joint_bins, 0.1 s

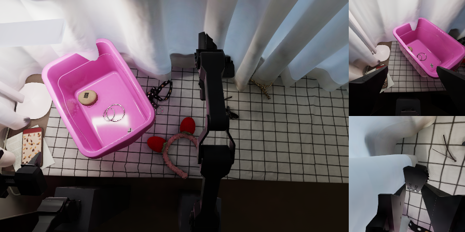R joints 3 128 113 -57 10 87, 506 -232 86, 30 -16 -94, -95 -10 -29, 21. L joints 2 45 85 -84 1 1, 153 231 339, 73 1 -68, 1 -100 0, 86. Camera 121 -125 859, 28 1 -96, 6 -100 0

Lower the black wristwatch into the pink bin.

130 118 121 132 125 128 0 128 128 128 128 128 128 254
